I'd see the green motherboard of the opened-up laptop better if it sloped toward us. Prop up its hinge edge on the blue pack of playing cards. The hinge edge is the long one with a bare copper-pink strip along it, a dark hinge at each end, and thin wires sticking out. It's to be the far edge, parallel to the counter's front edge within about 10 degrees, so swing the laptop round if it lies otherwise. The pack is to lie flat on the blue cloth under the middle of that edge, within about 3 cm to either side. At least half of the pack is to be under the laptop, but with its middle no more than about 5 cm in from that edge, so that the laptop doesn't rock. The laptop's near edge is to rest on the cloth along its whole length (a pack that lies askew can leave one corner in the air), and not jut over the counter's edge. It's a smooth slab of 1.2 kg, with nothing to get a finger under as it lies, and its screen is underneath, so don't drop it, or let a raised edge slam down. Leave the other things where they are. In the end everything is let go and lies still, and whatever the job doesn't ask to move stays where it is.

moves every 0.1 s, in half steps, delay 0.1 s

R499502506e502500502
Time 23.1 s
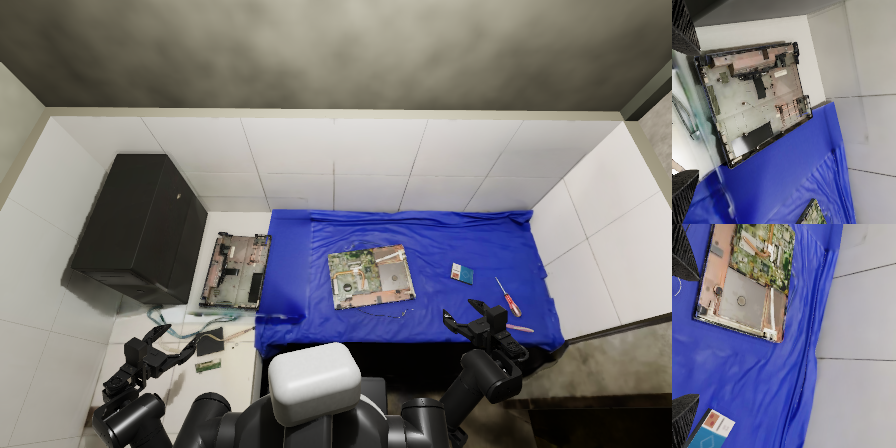C562 R601781320469560574593503536093e564770220 L381777297530559575592502461092e415758186

R496508522501494496500e506500511
R488518543499486492500e512498526
R481526564500482490500e516498537
R474532581500476486500e520496548
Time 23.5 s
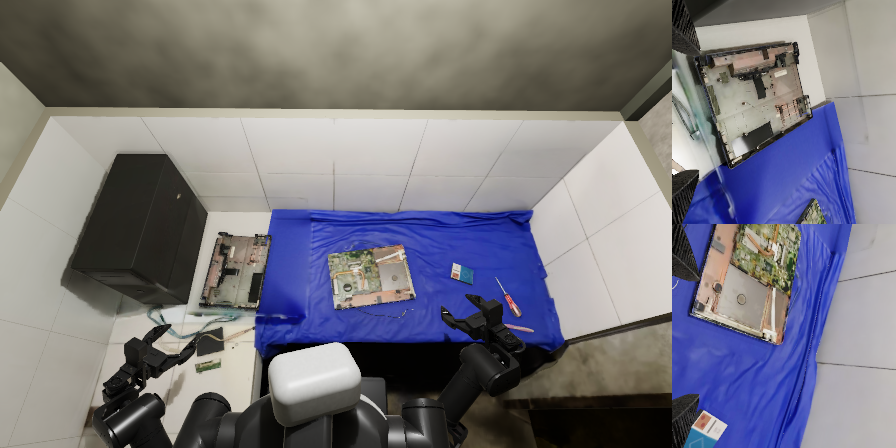C562 R600783326468561572591499541093e566770224 L381777297530559575592502461092e415758186

R465538593501470482500e525492557
R460542603500466478500e527488564
R452546603501464474500e531484566
R448548603501462472500e531478568
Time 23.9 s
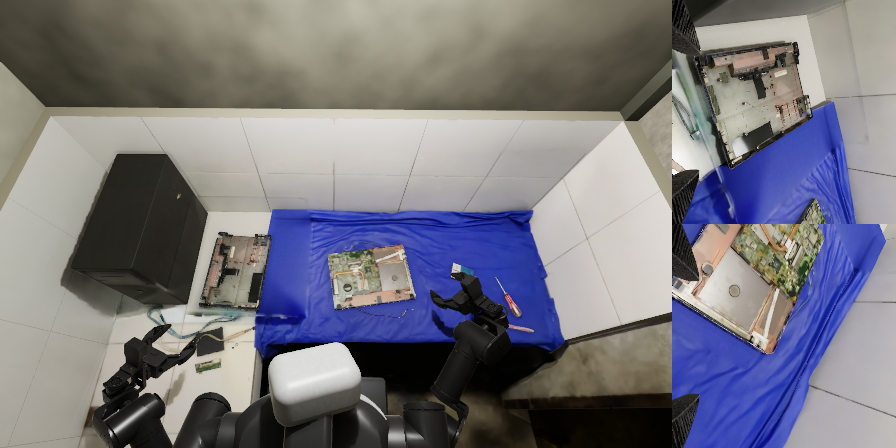C562 R593791346462566565578486560093e571768235 L381777297530559575592502461092e415758186

R445554594501458470500e530474570
R449554584502458468500e530468570
R458556568500458467500e531464566
R468558553498458467500e531460564
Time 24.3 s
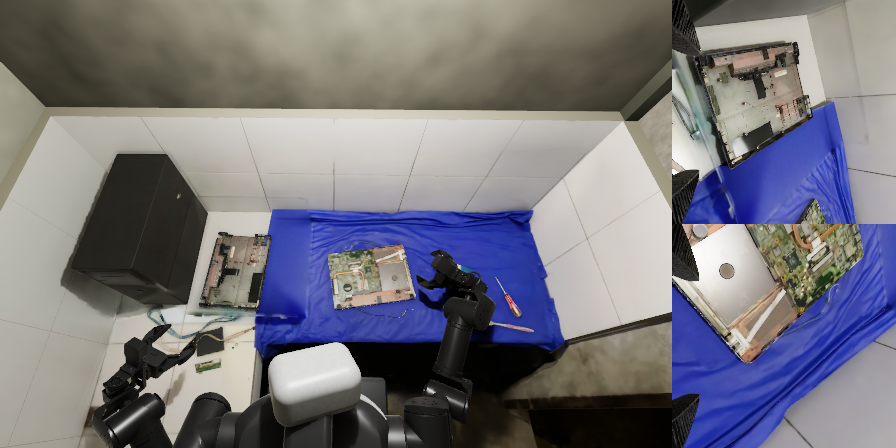C562 R582802364460574554551469580093e577763249 L381777297530559575592502461092e415758186

R481558539497462469500e528460558
R492556523497466473500e526460549
R507552509496468475500e525462543
R518546499496472477500e522464536
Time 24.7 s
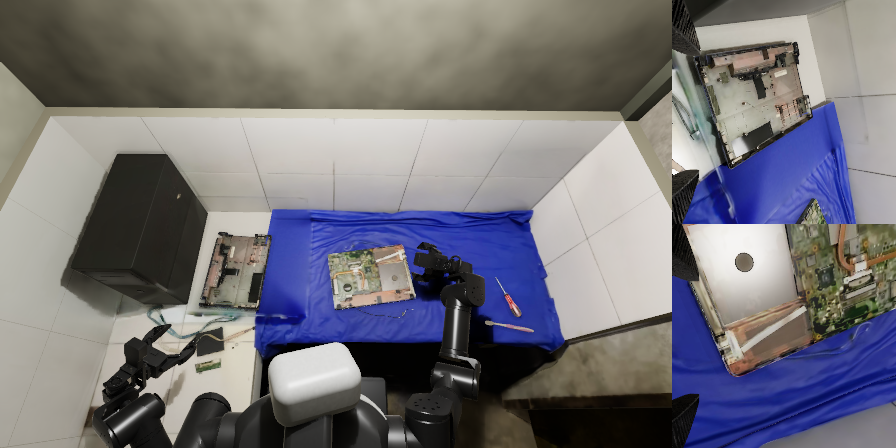C562 R578814371464583543520462590093e583755260 L381777297530559575592502461092e415758186

R523538494495478481500e519468530
R524532490495484485500e516472523
R520522489496488489500e511480516
R514512492497492493500e507488509
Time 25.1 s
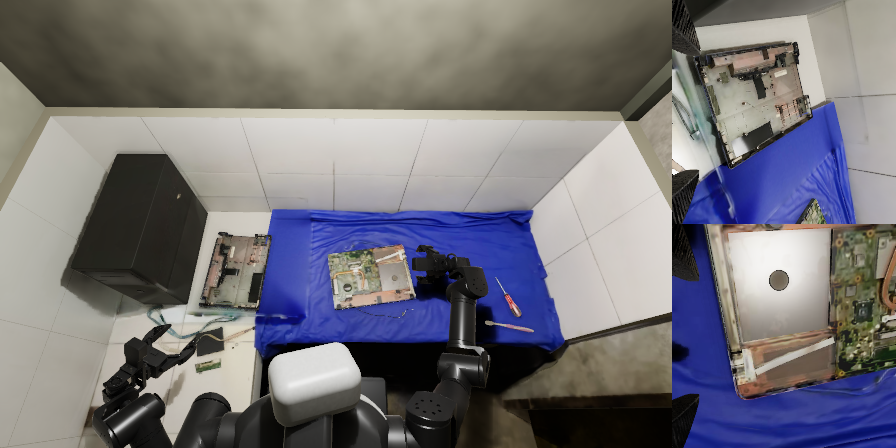C562 R582822370468588535501463593093e586749266 L381777297530559575592502461092e415758186

R508504499e503494505
R504500501
hold
hold
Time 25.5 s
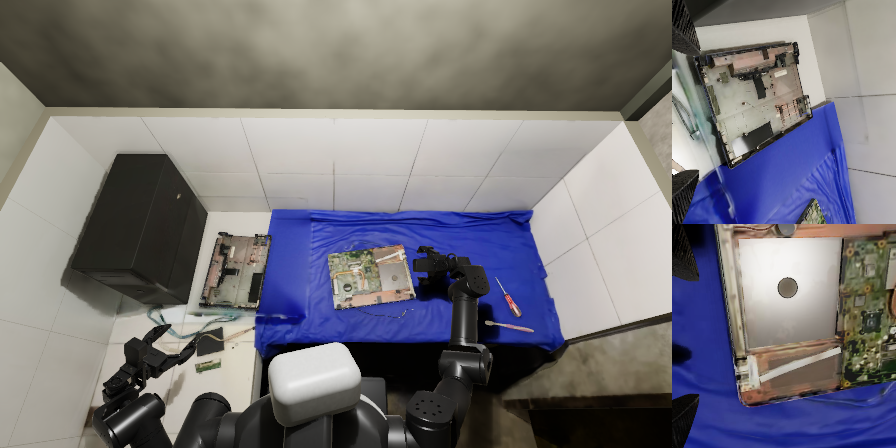C562 R583823369469589534498464593093e587747267 L381777297530559575592502461092e415758187

hold
L503502505e500502502
L511508516501502496500e500506510
L525516533503504492500e498514522
L538524547504506489500e500520533
L556530563504510487500e499524542
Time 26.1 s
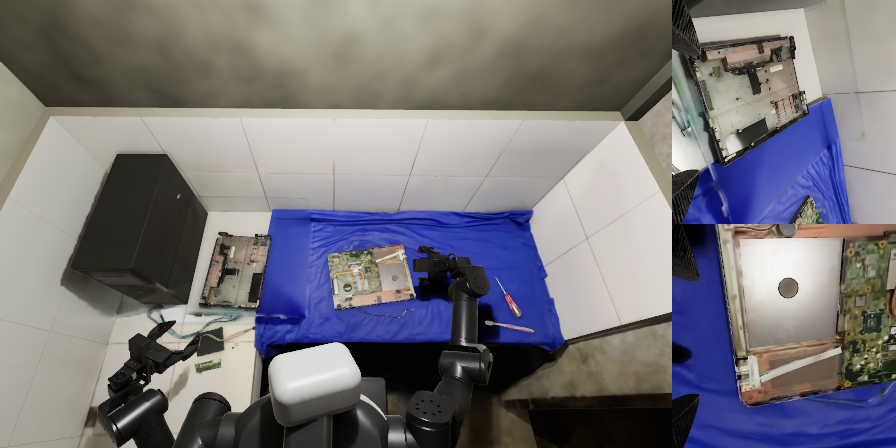C562 R583823369469589534498464593093e587747267 L385780301534557575591499460092e415760189

L572534578503514484500e497526554
L588536588503516484500e497528562
L607534596503518484500e500528569
L627534599502522486500e503528578
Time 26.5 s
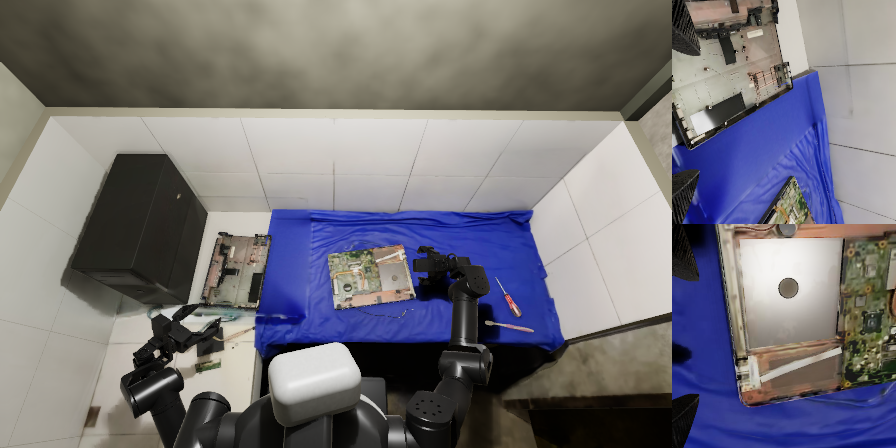C562 R583823369469589534498464593093e587747267 L399787317546551573587491451092e414765200

L641530600502526488500e504524584
L656528596500530490500e503520590
L665526590499532496500e502514594
L671524579500534502500e504510594
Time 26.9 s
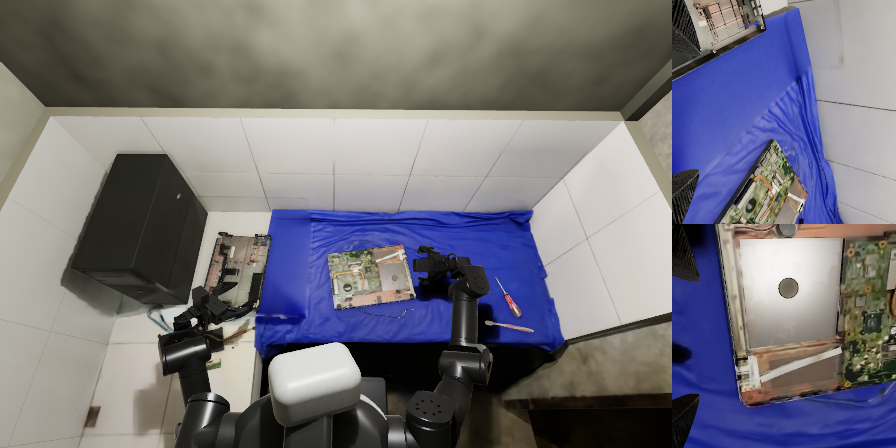C562 R583823369469589534498464593093e587747267 L428794337562547563576485437092e415770217

L671522564499536506500e506504592
L668524552498536510500e506498592
L658528540499534516500e505492588
L644536525502534523500e504488584
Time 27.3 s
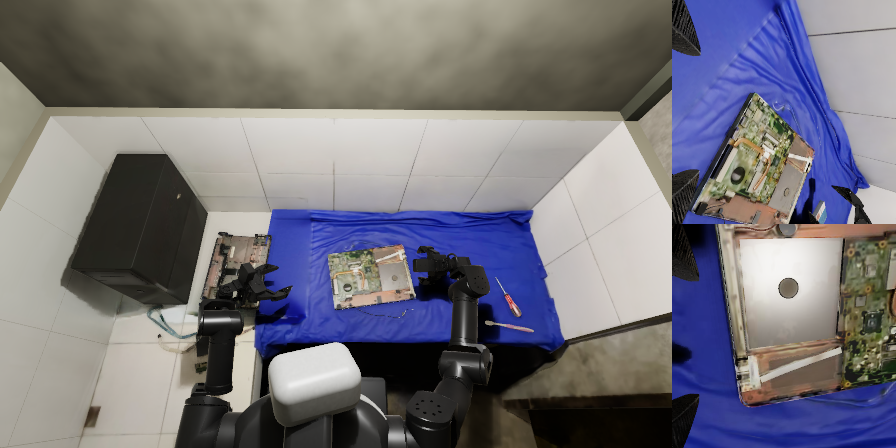C562 R583823369469589534498464593093e587747267 L461799349572552546560488421092e416770236

L625540516503532527500e504484580
L604544508503530531500e505480576
L582548506504528533500e504476572
L560550504506526534500e501476565
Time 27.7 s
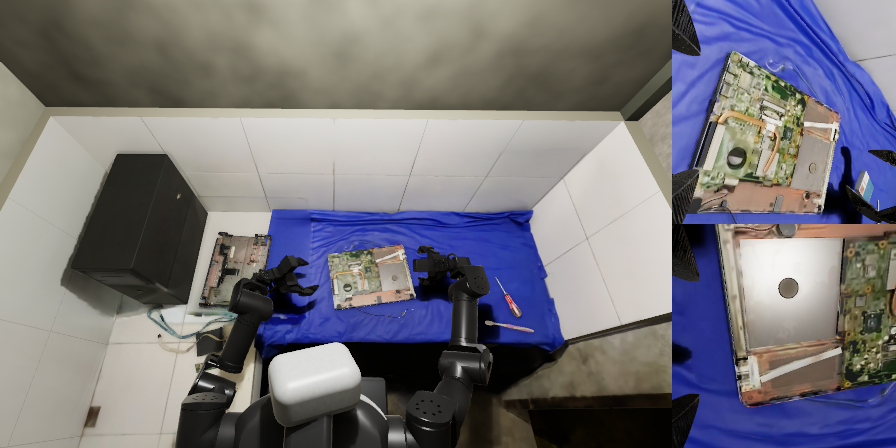C562 R583823369469589534498464593093e587747267 L485808353569565532542500409092e417767251

L538550505507522532500e500476557
L521546506507518532500e502476549
L507542507507516530500e501476543
L501534508508514526500e500480536
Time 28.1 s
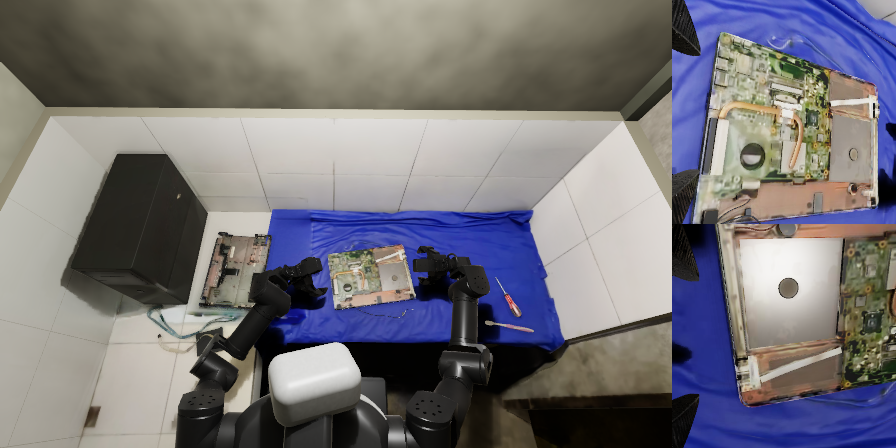C562 R583823369469589534498464593093e587747267 L492817354557578527527513405092e417762262

L492530511506510521500e499482528
L493520507504508515500e500486520
L493512505502504511500e500492512
L495504503e499496506
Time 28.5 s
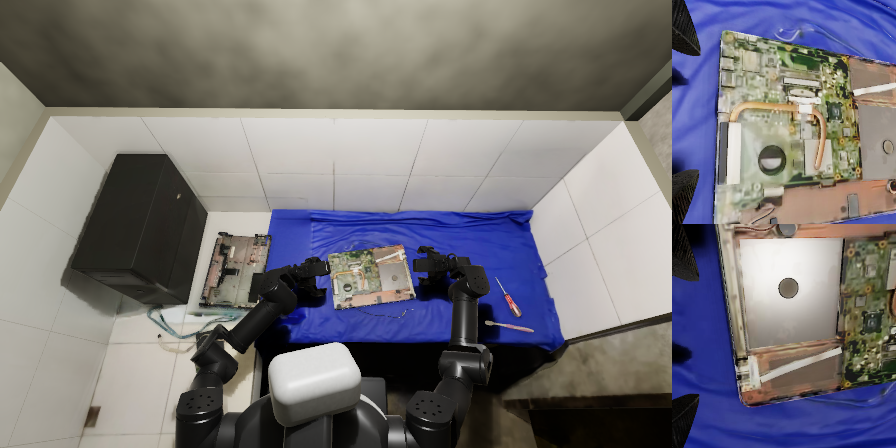C562 R583823369469589534498464593093e587747267 L491822356548584526519519404092e417759267

hold
hold
hold
hold
R498508502500500500460 L500510500500500500460
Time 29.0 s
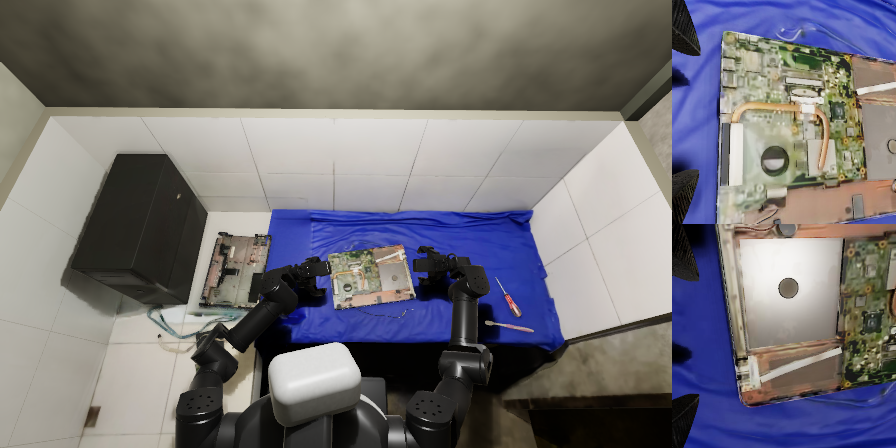C562 R583823369469589534498464593093e587747267 L491822356547584526518520404092e418759268

R498516502500500500460 L502516498500500500460
R496520501500500500460 L505520495500500500460
R494518501500500500460 L507522493500500500460
R492516501500498502460 L505522493498500500460
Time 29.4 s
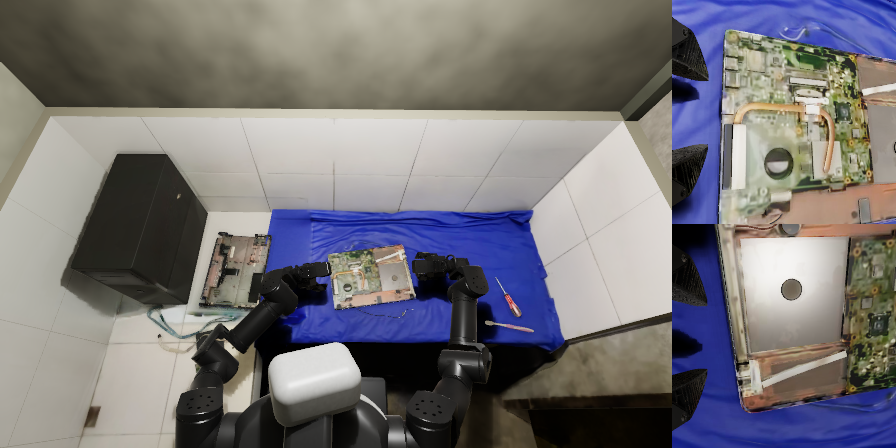C562 R584826369470589534498464593050e586747268 L491825356546584527519521404050e418759268

R494516501502498502460 L505518493498500500460
R495514503500500500468 L505516495500500498470
R494514501500500500484 L507516493500500498485
R493510503 L503516492e497496504
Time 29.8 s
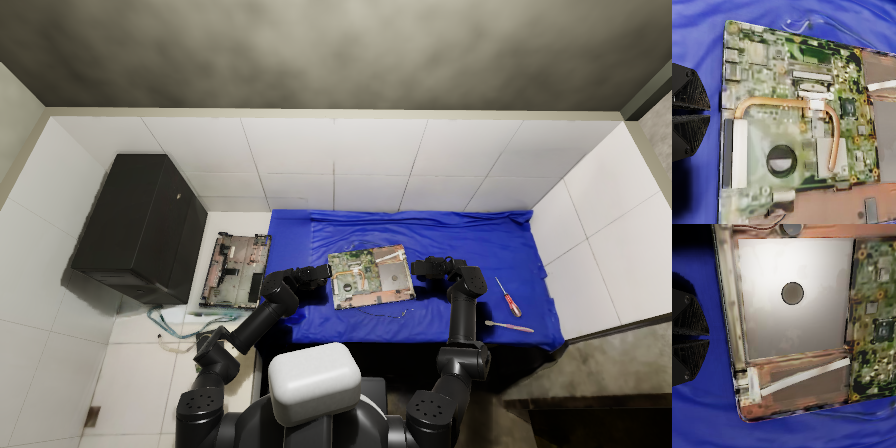C562 R583829369469589534498464593001e586746269 L491829355546584527519521404001e419760267

R496510499 L505512497e497494508
R496508501 L500510500
R495508503 L502508498
R495506503 L502506498
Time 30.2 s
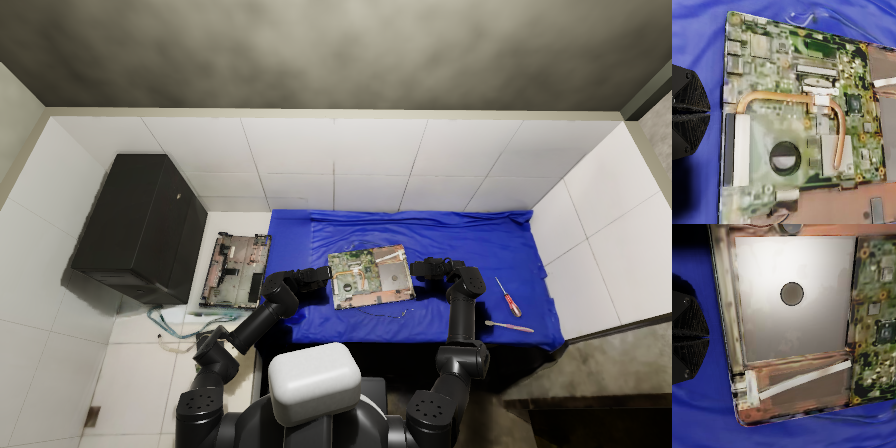C562 R583831369469589534498464593000e585746270 L492831355546584527519520404000e418759267

R496504501 L505506497
R496504501 L505506497
R496506501 L505508497
R496506501 L505508497
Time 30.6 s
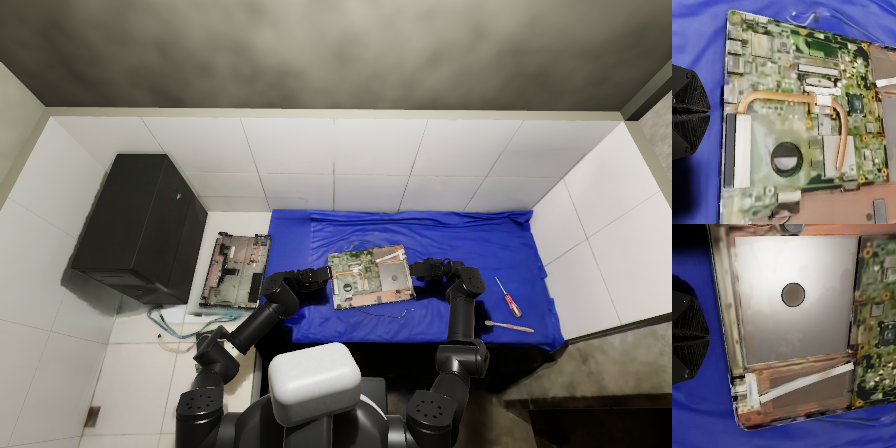C562 R582833369469589534498464593000e585746271 L492832355546584527519521404000e419760267

R496506501 L505510497
R496506501 L505508497
R495506503 L505508497e497494508
R495506503 L505508497e497494508
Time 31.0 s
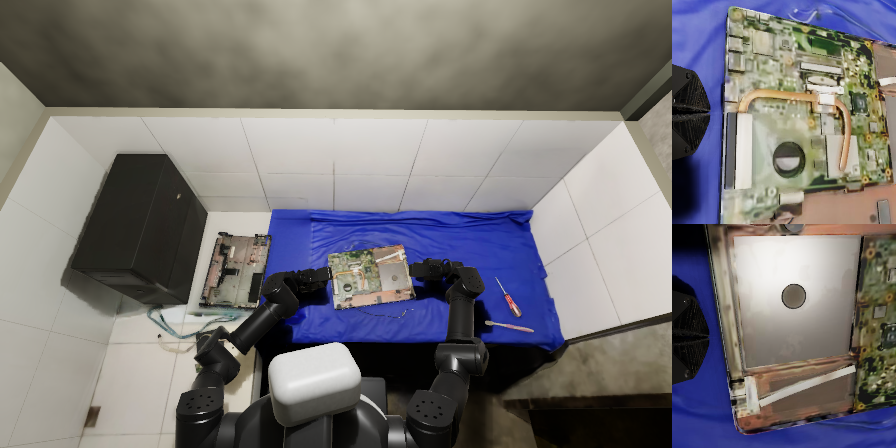C562 R582834369469589534498464593000e584745272 L492834355547584527519520404000e419760267

R496506501 L498508500
R496506501 L500508500
R496504501 L502506498
R496504499 L502504498
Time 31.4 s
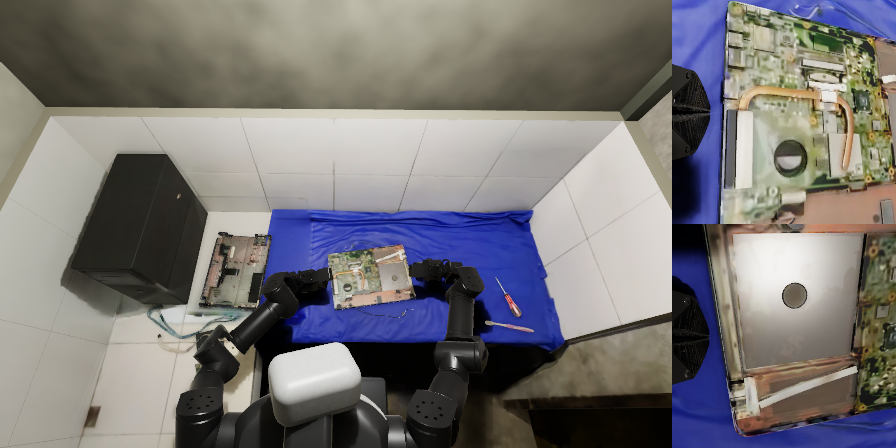C562 R582835369469589534498463593000e584744273 L492835355547584527519521404000e419759268

R496504499 L503502496
R496504499 L503502496
R496504497 L501502496
R496504497 L501502496
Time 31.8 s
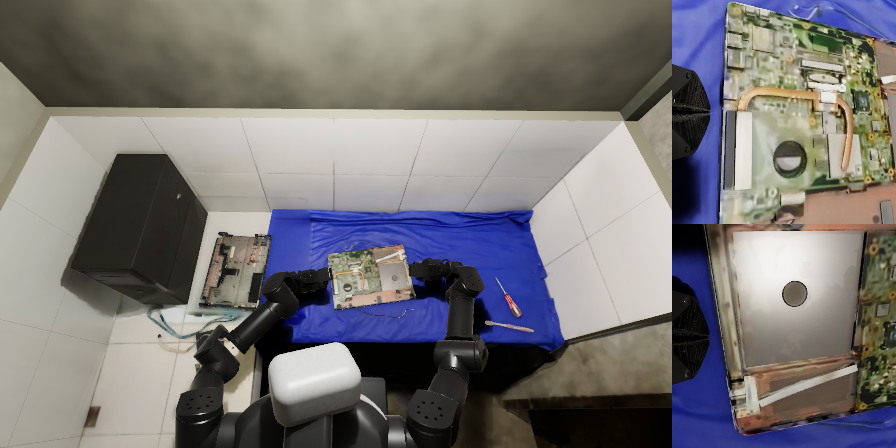C562 R582835370469589535498463593000e583744273 L492835355547584527519521404000e419759268

R496504497 L503502496
R498502498 L503502496
R498502498 L501502496
R498502498
R498502498
R490500496 L508500499
R483498495 L516500501
R476498496500498502500 L524494500
R476498500502496502500 L524490500500502498500
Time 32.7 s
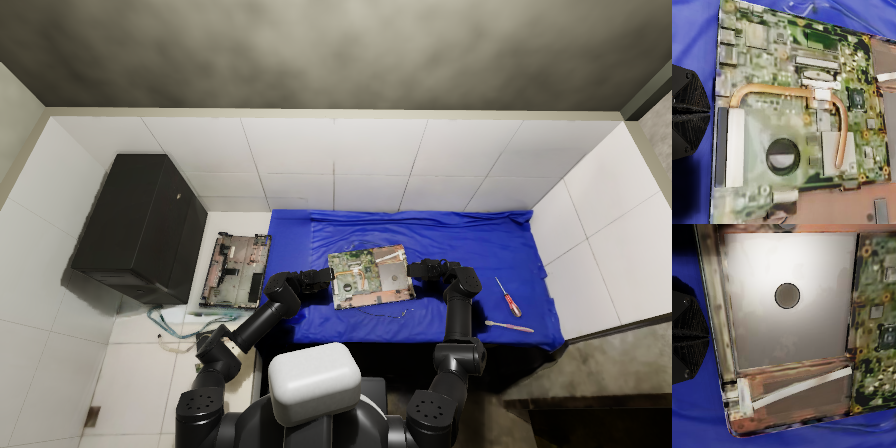C562 R580835369469589534497464593000e583746272 L495835355547584527519520404000e420759268

R482496501 L522488502503504496500
R475496502501496504500 L528482501503506494500
R469494503501494506500 L536476500503506492500
R467492504501494506500 L539474499503506492500
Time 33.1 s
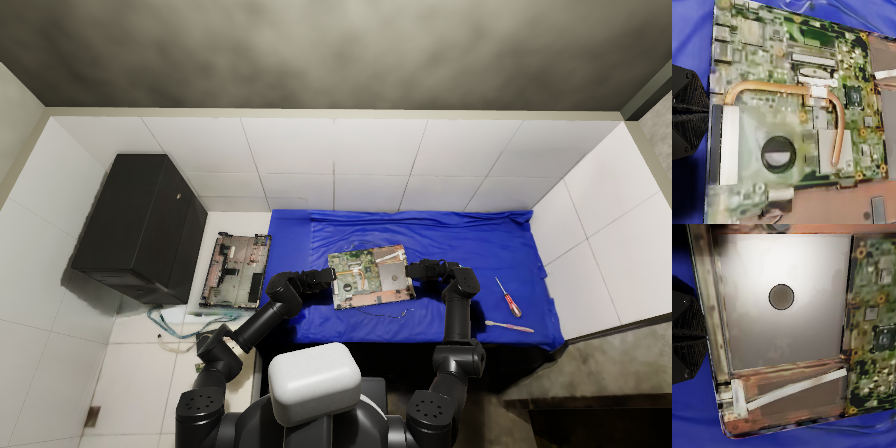C562 R579835369469589534497463593000e583747271 L495835354547584526519520404000e421759269

R461490503503494507500 L545470498504508490500e498492512
R457490505503492507500 L551466497504508489500e498490512
R452488506503492509500 L558462496504510489500
R450488508503492509500 L560460496504510489500
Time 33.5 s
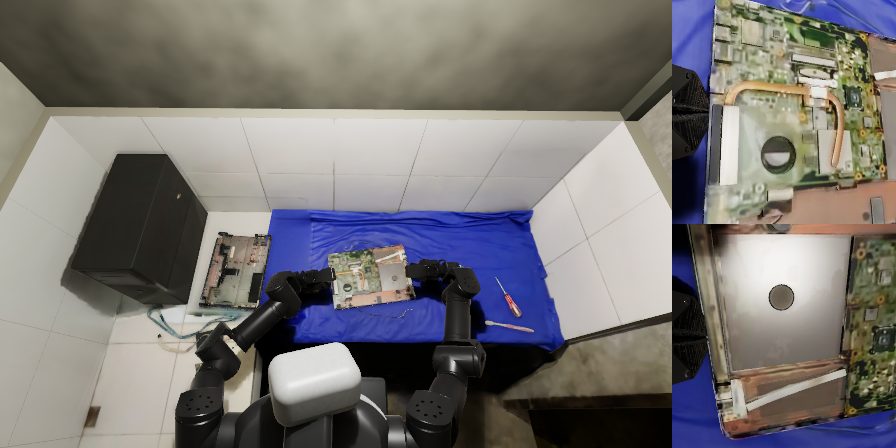C562 R579835369469589534497464593000e583747270 L495835354547584526519520404000e419758270

R449482511505492509500 L562454497506510489500
R449476513507492509500 L561448499506510489500
R451470514507492509500 L561444500506510487500
R453466516507492509500 L563440501506510487500
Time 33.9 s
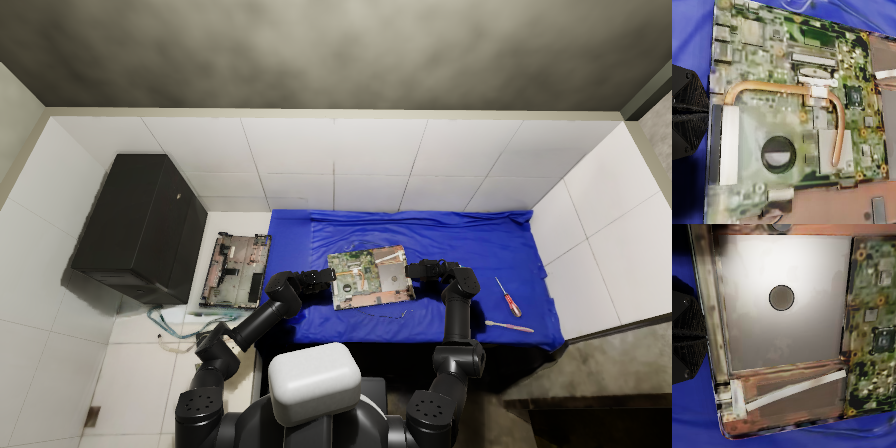C562 R579835368469589533496464593000e583747270 L495835354546585526519519404000e419758270

R453464516507494509500 L561438499506508487500
R451464514507494509500 L561436499506508487500
R449466511506492511500 L560438496506510487500e496490511
R451466512506492511500 L558440494506510487500e496490511
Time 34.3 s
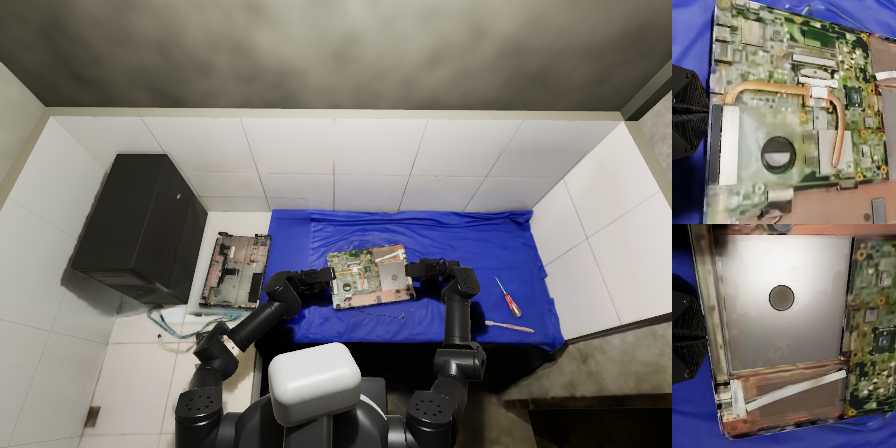C562 R578831368469589533496464593000e584749268 L494831353547585526520519404000e417757270

R449466511507492509500 L556440494506510489500
R449464511507492509500 L556440494506508489500
R451472512505492509500 L560446494506510489500
R455478512505492509500 L562452497506510487500
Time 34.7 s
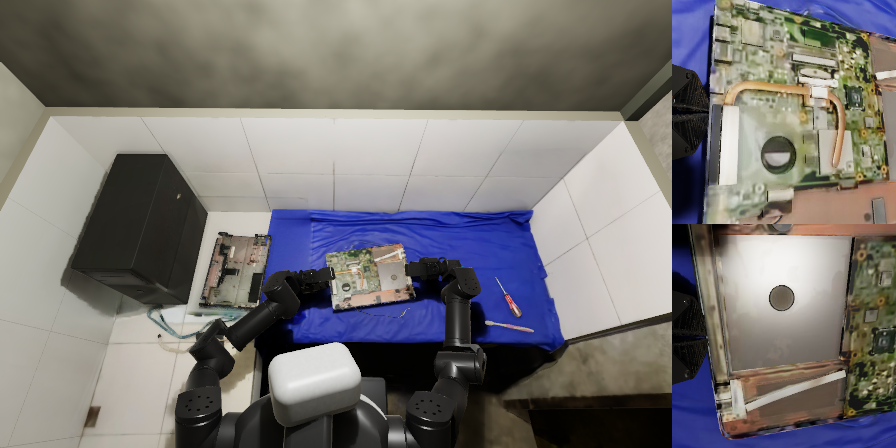C562 R577829368469589533495464593000e584749267 L494829353546585527520519404000e415757270

R455480512507494509500 L561456499506510487500
R453482512507492509500 L559456498506510487500
R453482512505492509500 L559456498506510487500
R453480512505494509500 L561456499506510487500
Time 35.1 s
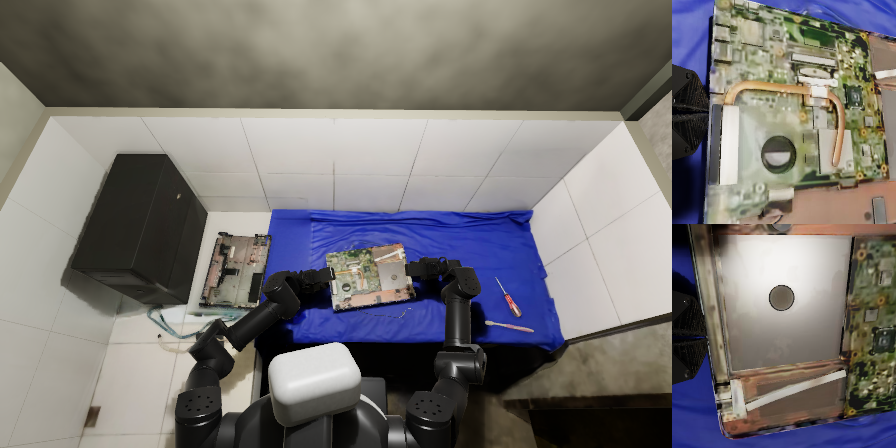C562 R577829368469589533495464593000e584749267 L494829352546585527520520404000e415757270

R453480512507494509500 L561456500506510487500
R453482512506492511500 L561456500506510487500
R453482512504492511500 L561456499506510487500
R453480514505494509500 L561456499506510487500
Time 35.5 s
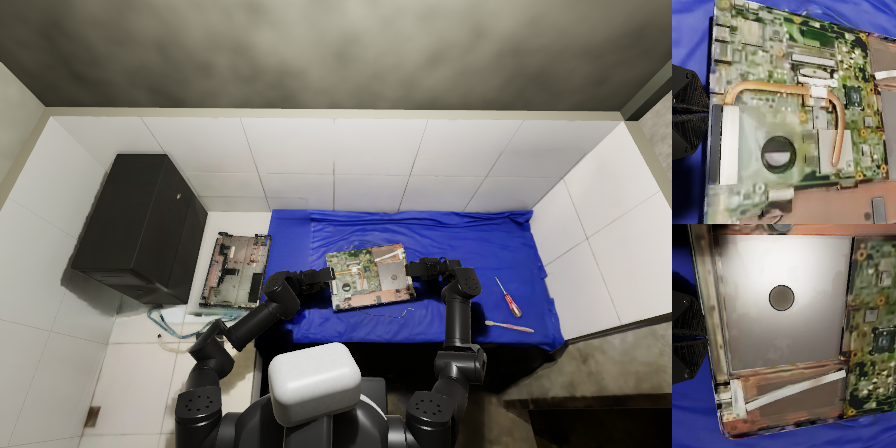C562 R578829368468589532495464593000e584749267 L494829353546585527520520404000e415757270

R453480512507494509500 L559456498506510489500
R453482512507492509500 L559456498506510489500
R453482512505492509500 L561456499506510487500
R453480512505492509500 L561456500506510487500
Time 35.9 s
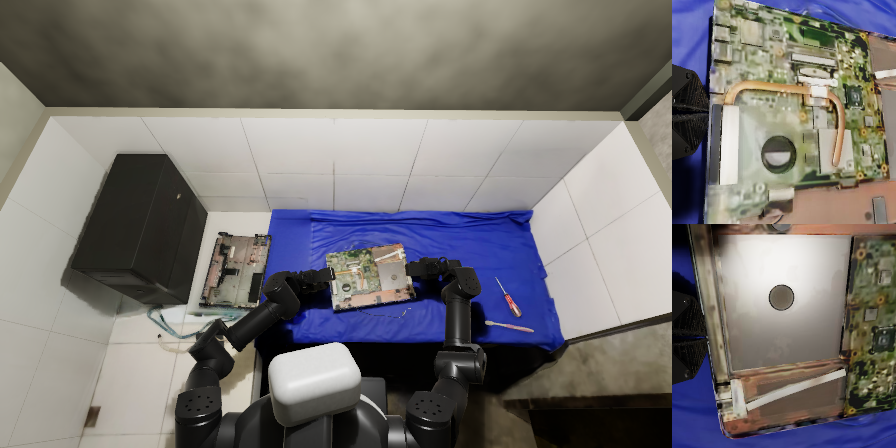C562 R577829368468589532495464593000e584749267 L494829352546585527520520404000e415757270

R453480512507492509500 L561456500506510487500
R453482512507494509500 L561456500506510487500
R454482510505494509500 L561456500506510487500
R453480512505492509500 L561456499506510487500
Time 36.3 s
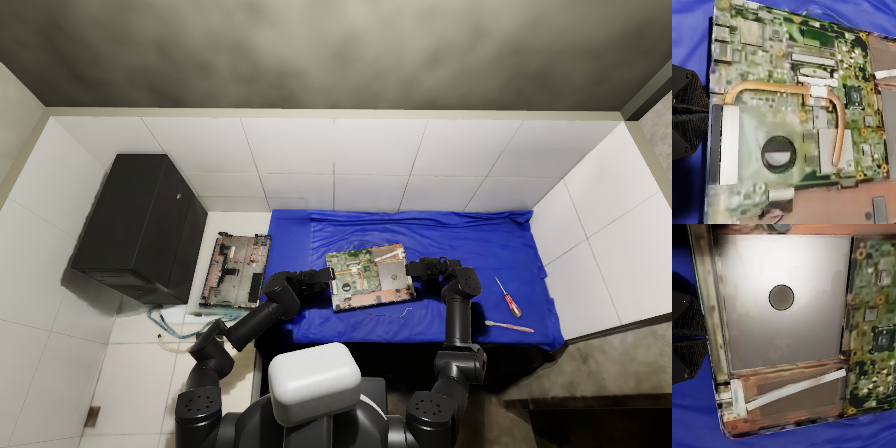C562 R577829368468589533495464593000e584749267 L494829352546585527520520404000e415757270

R451480512507492509500 L556456494506510489500
R449482511507490509500 L550458491504508489500
R444482508505490509500 L546458482504506489500
R438482507505488509500 L543460475506504489500
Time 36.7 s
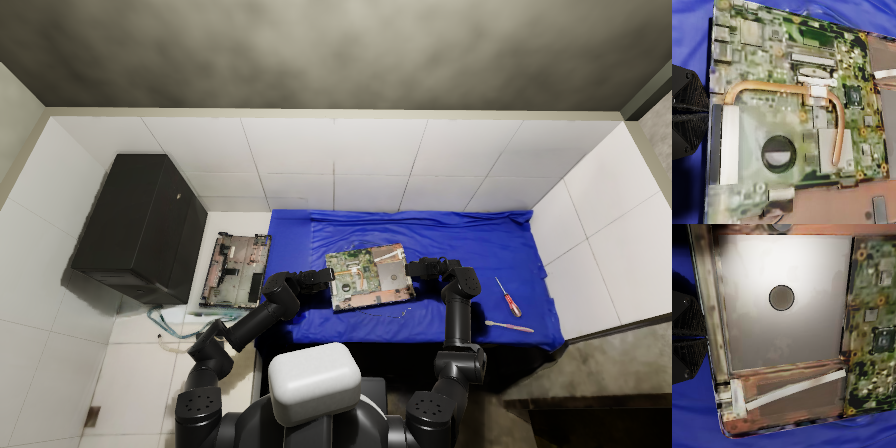C562 R577829368468589532494464593000e584749267 L493828351546585527520520404000e414757269

R434482507504488511500 L537462474506504489500
R432484504504486511500 L535462476506504491500
R432484504504486511500 L534460478506504491500
R432484504504488511500 L536460478506504491500
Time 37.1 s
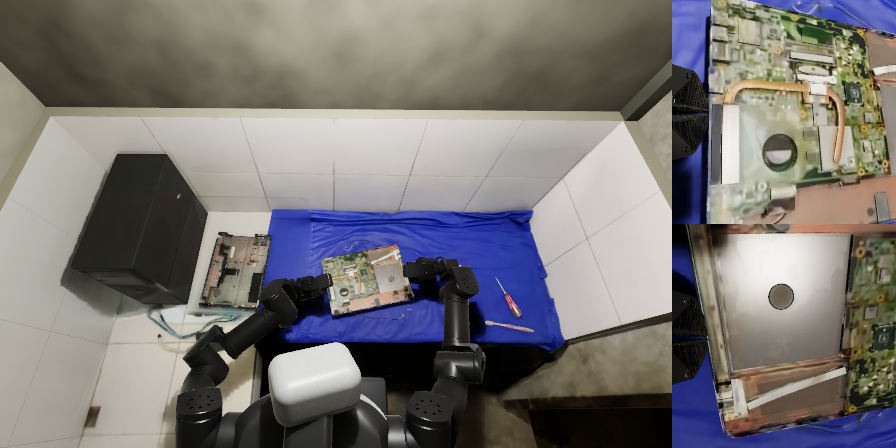C562 R573829367466589530491465593000e584750267 L491828346544585528523520405000e411759265

R432484504504488511500 L534460480506504491500
R430482504505486509500 L532460479508504491500
R431484502505486509500 L532460481508504489500
R431484502504486511500 L532462481508502489500
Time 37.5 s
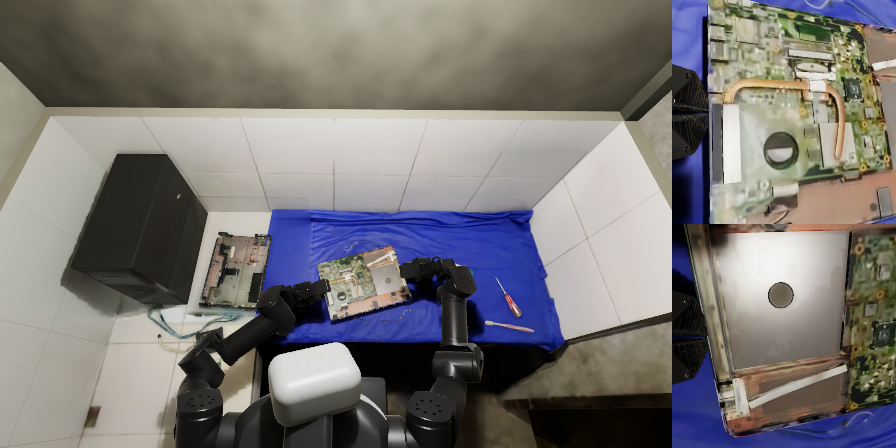C562 R569829366464589529487465593000e583750267 L488828340543585530526520405000e408760261

R431486500504486511500 L532462481506502491500
R433486500504488511500 L532460481506504491500
R433484500504488511500 L531460485508502491500
R431486498502486511500 L527462484508502491500
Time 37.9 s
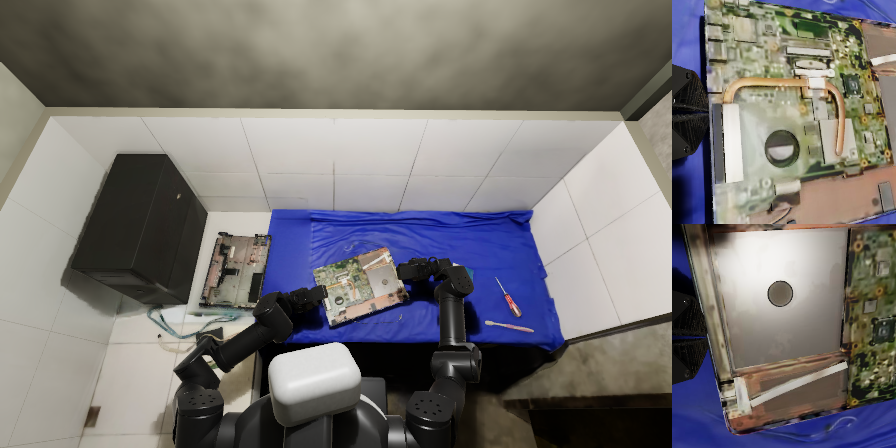C562 R565829365462588527484465592000e582751267 L485828335541586531529520406000e405761257

R431486498503486509500 L529462483508502491500
R431484498503488509500 L529460485508502491500
R431484498502488511500 L529460485508502489500
R432488496502486511500 L527462486510502490500
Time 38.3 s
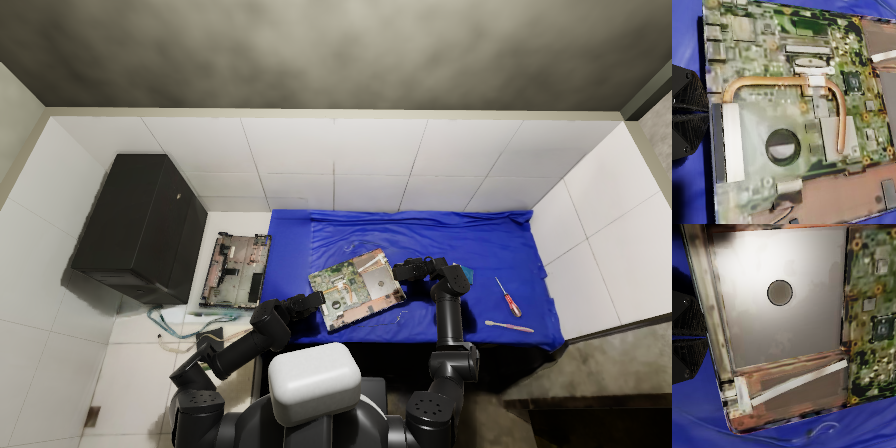C562 R560829364461588525480465592000e581751267 L482828330539586532532520407000e403762252

R432488494502486511500 L526462488510502492500
R432486494502488511500 L526460488508500491500
R432486494502488511500 L526460490508500491500
R430488494502486511500 L524462490510500492500
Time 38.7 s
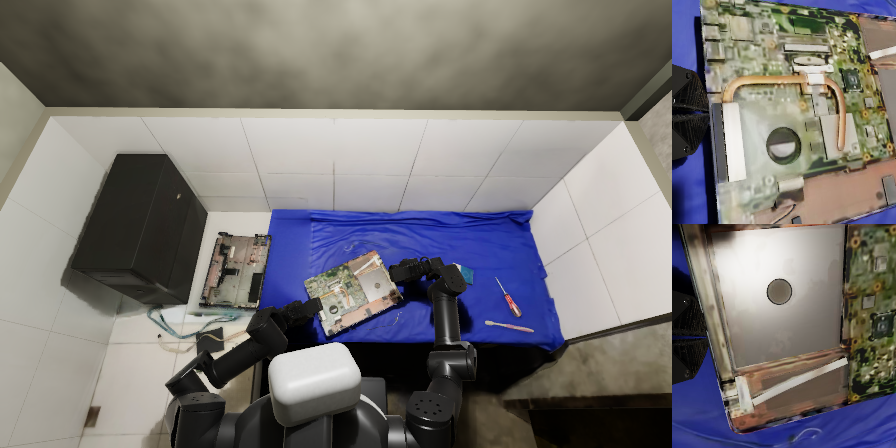C562 R556829363458588523477466591000e580751268 L480828324538586533535520408000e401762247

R430488494502486511500 L524462490510500490500
R432486494500486510500 L526462490510500490500
R430486492500486510500 L524462492510500492500
R432486492502488511500 L524460492510500492500
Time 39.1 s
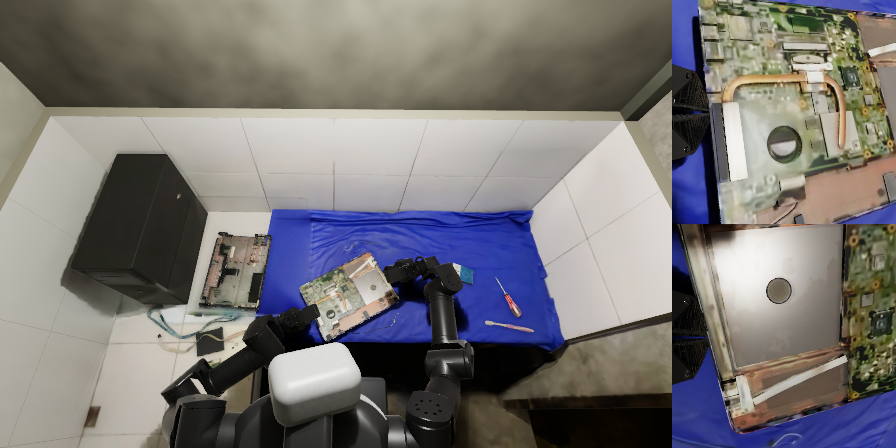C562 R550829361456588520473466590000e578752268 L477828318536586535539520410000e399763241

R431488490502488511500 L523460494510500490500
R431488488501486508500 L521462496510500490500
R429488488501486508500 L519462495510498492500
R429486490502486511500 L521460498510498492500
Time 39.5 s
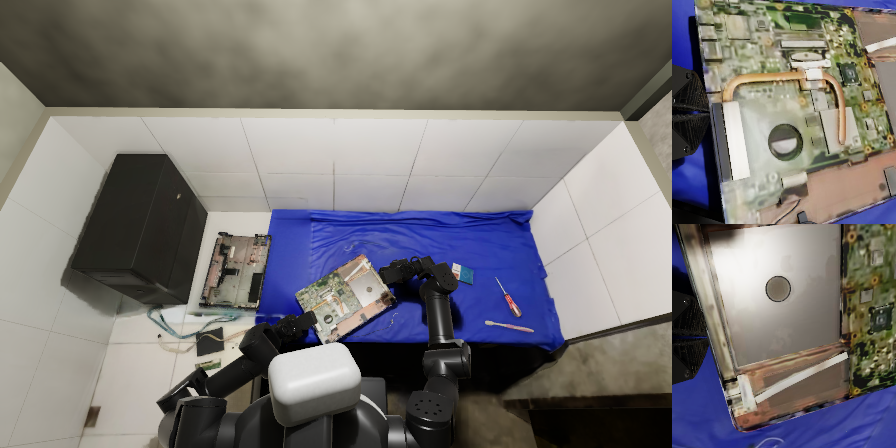C562 R545829360455588517470467589000e577752269 L474828313535586536542520411000e398763236

R437494491502488511500 L526466504510500492500
R441502490500488510500 L527474509512502490500
R449506491501490508500 L529476517512502490500
R456506494501492506500 L534476524512504490500
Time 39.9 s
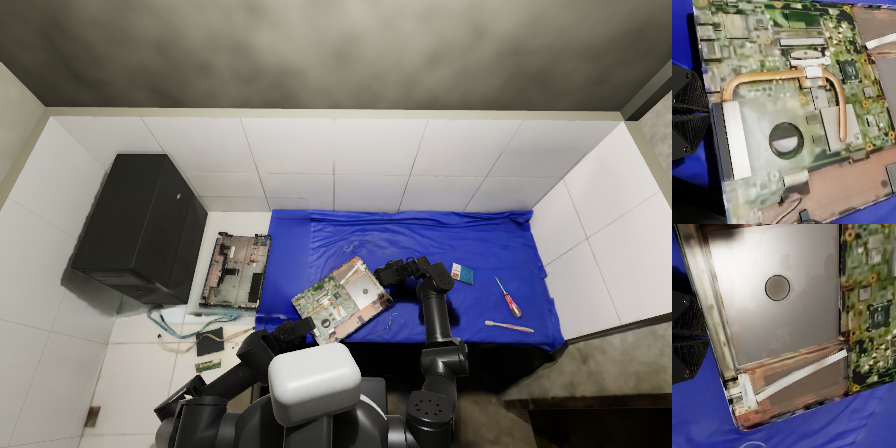C562 R541830359453587516467466588000e575752270 L472830308534587537544520412000e397763231

R466506498501494506500 L532482528510502492500
R469504501503496507500 L528486525507502493500
R475500502503496505500 L525486521507502493500
R479498502 L519486518507502495500e509506493
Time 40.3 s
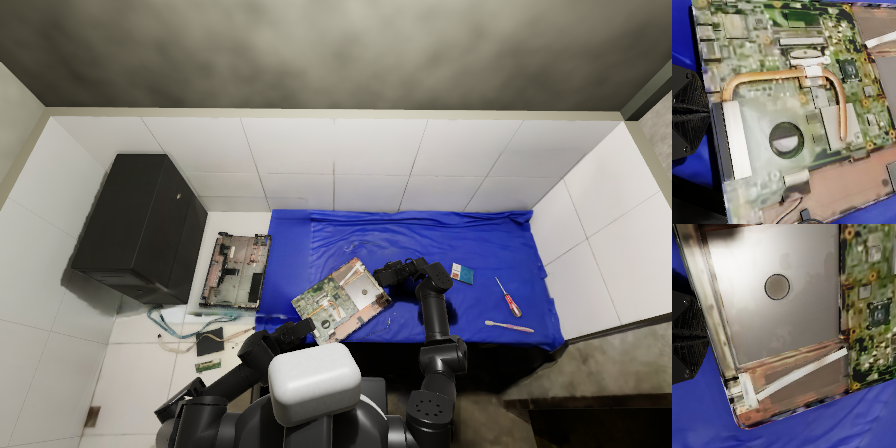C562 R541833359453587516467466588000e574752271 L472833308533587536544520412000e397764230

R486498502502498502500 L514492513505502497500
R491498503 L508496510503500496500
R493496505502500502500 L506494511
R503492509 L497494506502500498500
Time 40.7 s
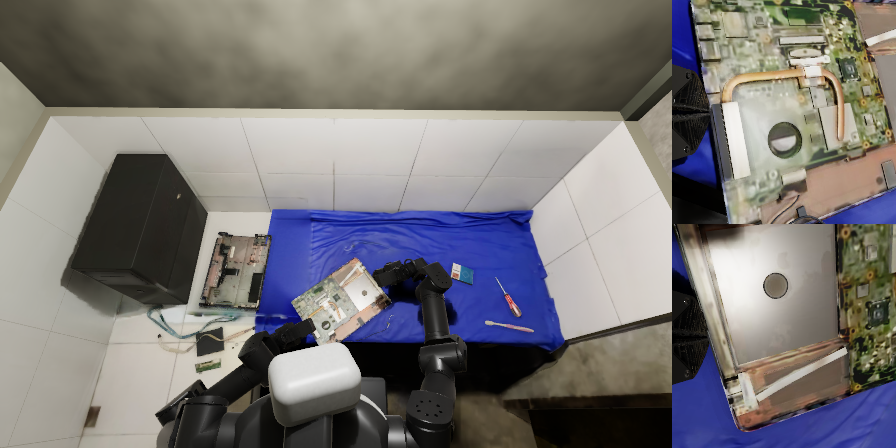C562 R540834359453587516467466588000e574751272 L472834307534587536544519412000e398764228

R512488514500502500500 L488494498
R512488514 L488494498502500500500
R515464517 L484470497
R521440518 L483440495
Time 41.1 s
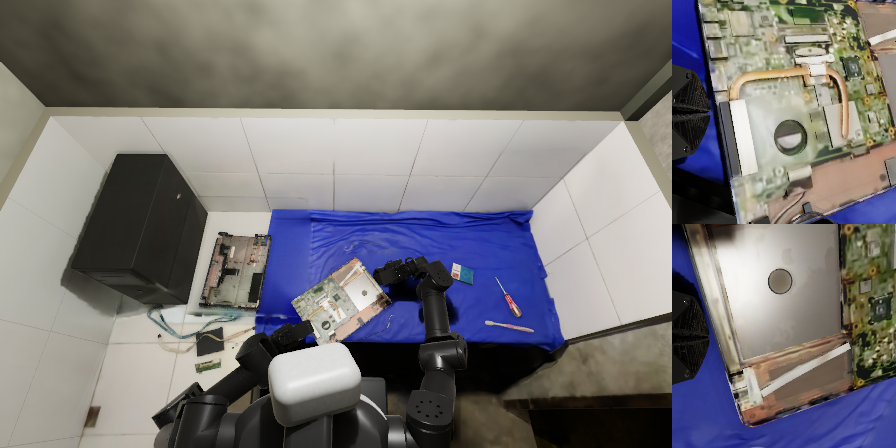C562 R541833360453587515467467588000e574750273 L471833306534587536544519412000e396763227

R510444514504504501500 L498450510504504501500
R494466499502508498500 L515472521504508501500
R484480485498508498500 L520480526504510499500
R484478487500508498500 L518482525504510501500
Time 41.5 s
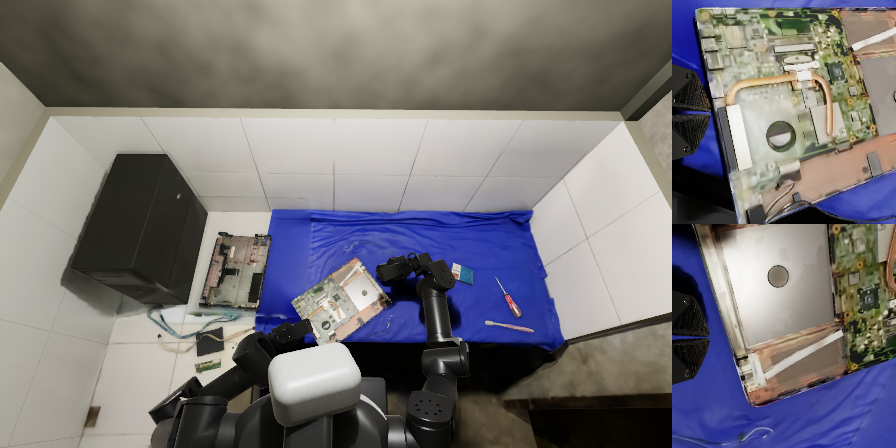C562 R542825361455588517470468590000e576753268 L472826306535587535541519411000e394762231

R486476489502508498500 L518484525504510501500
R486478489500508498500 L520484526504510501500
R484476489500508498500 L518484525504510501500
R489480494 L513486520504508499500e507502516
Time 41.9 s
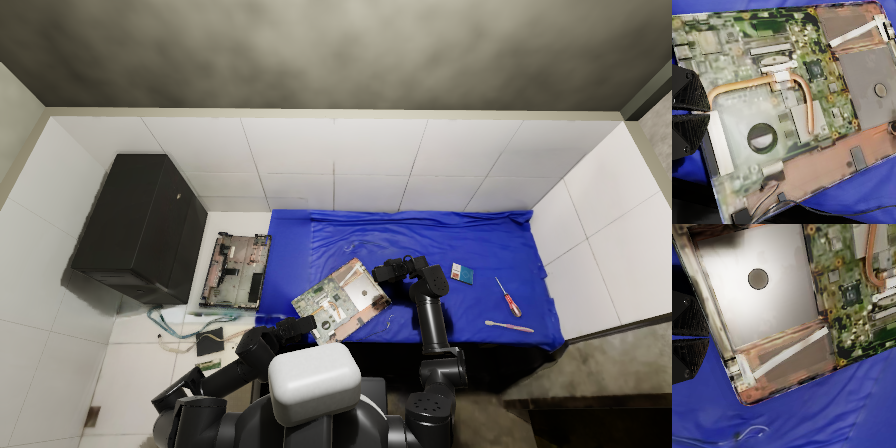C562 R539821358458589519476469592000e575758261 L476823310538586533533520408000e395761237

R490486490502506498500 L515486521504508499500e508502514
R490486486500510498500 L519490522502508500500
R481486480500510500500 L521486528504510501500
R483486481502510500500 L521484528504512501500
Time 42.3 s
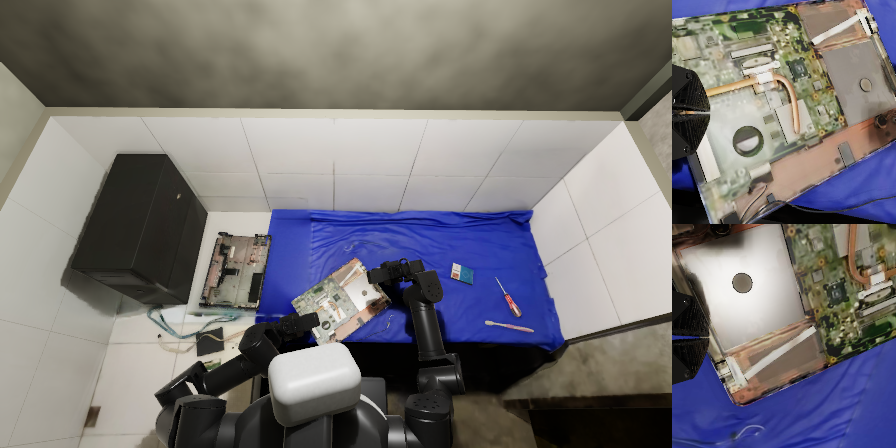C562 R537819355460589521480470593000e573761257 L479822312540586531528521406000e396761241

R483486481502510498500e505510470 L520484528504512501500
R485486481500510498500e507508473 L521484528504512499500
R487488483500506498500 L517488521504508499500
R487492481502508500500 L514490523504508501500
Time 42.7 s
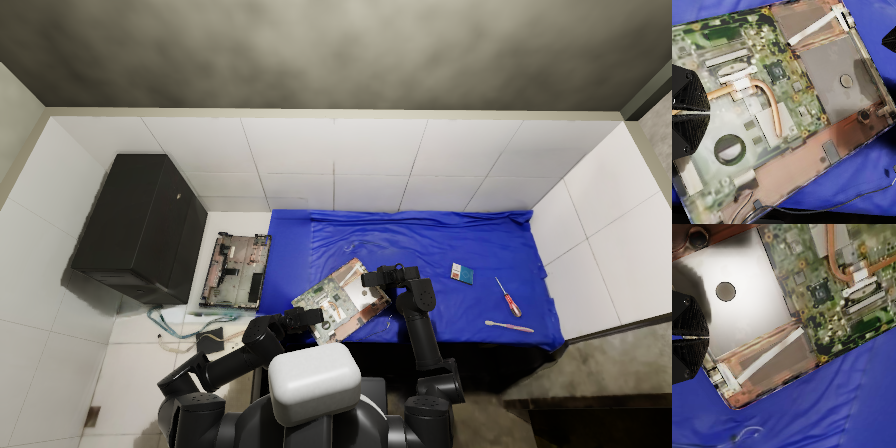C562 R533817351463590524487470594000e573764251 L484820316543586529520522404000e396760247

R485492479502510500500 L518490523502512500500
R486494475502510502500 L519486530504514501500
R486492477502510502500e505506472 L517488529504512501500
R490494476500512500500e507504473 L520488528504512501500
